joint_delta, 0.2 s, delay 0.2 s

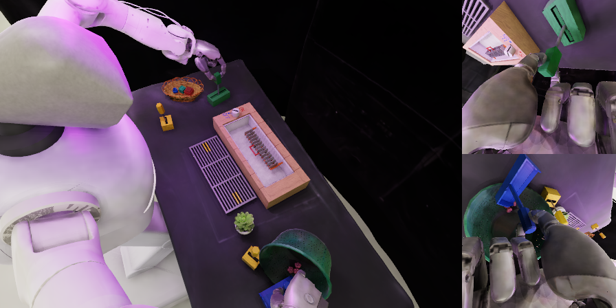R joints 155 -50 -120 101 -61 -33 25, 361 -434 142, 3 18 -98, -100 3 -2, 19, tips -46 -81 197, -43 -108 195, -26 -77 97, -6 -79 92, 12 -86 83. L joints 115 -54 -60 77 -55 -12 6, 545 348 130, 10 -34 -93, 96 27 1, 17, tips -44 83 193, -43 113 194, -27 81 94, -5 83 90, 13 89 80. Camera 208 -429 891, 24 47 -85, 89 -46 0

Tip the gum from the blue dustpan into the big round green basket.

R560477398525519453527481t500500500i500500500 L501499500503501498494529t493487504i495512503
